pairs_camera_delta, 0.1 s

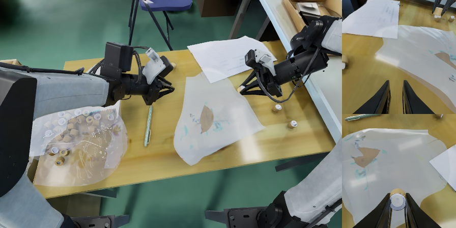R 224 -77 562, -70 31 65, 15 -82 55, 21. L -7 -85 580, 78 -5 62, 43 75 -49, 19. Camera 551, 3 -45 -89

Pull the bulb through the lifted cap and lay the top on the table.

R: position x=-35 y=+1 z=-30 rotation rx=+3.7 ry=-6.9 rz=-0.2 grip=-21 | L: position x=+9 y=+9 z=-28 rotation rx=+5.3 ry=+5.7 rz=+0.7 grip=-1
